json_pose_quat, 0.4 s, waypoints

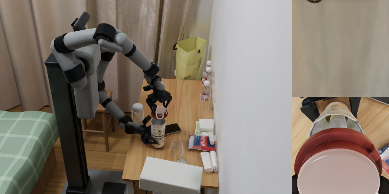R 388 -93 255, 4 0 -100, 73 68 3, 72. L 396 -97 60, 86 -52 0, -52 -86 0, 70. Camera 474 -1535 1319, -9 82 -56, 99 11 0
{"right": {"position": [0.388, -0.093, 0.255], "rotation": [0.019, 0.400, 0.916, 0.007], "gripper": 0.072}, "left": {"position": [0.396, -0.097, 0.060], "rotation": [0.189, 0.682, -0.190, 0.680], "gripper": 0.070}}

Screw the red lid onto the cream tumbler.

{"right": {"position": [0.383, -0.092, 0.246], "rotation": [0.016, 0.403, 0.915, 0.005], "gripper": 0.031}, "left": {"position": [0.396, -0.098, 0.060], "rotation": [0.192, 0.684, -0.190, 0.677], "gripper": 0.030}}
